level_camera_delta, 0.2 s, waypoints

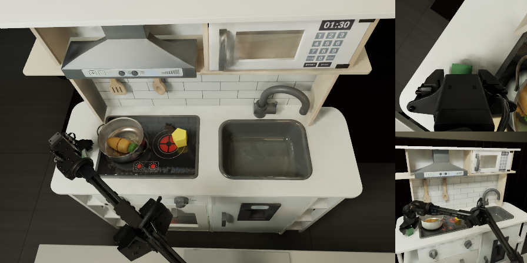R -362 694 341, -23 91 35, 84 1 54, 49. Camera 724, -5 87 50, 100 6 0

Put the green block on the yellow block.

R500500500500500500498
